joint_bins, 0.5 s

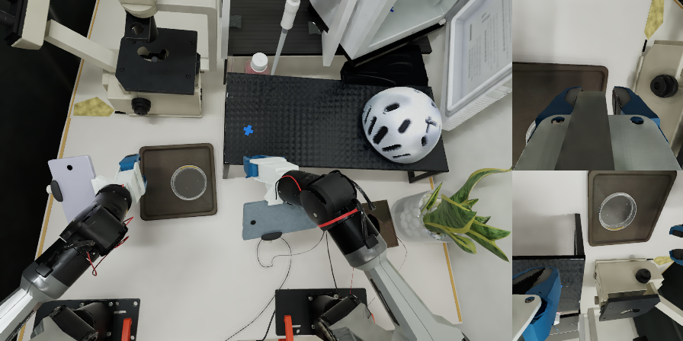R joints 28 81 -73 6 58 -22, 339 -86 181, 38 26 -89, -17 96 21, 0. L joints -37 81 -58 31 58 -14, 338 173 120, 51 12 -85, 83 18 52, 31. Camera 152 -5 854, 24 -13 -96, -3 -99 13

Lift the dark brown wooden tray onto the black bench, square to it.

128 128 128 128 128 128 0 132 119 147 118 115 65 71
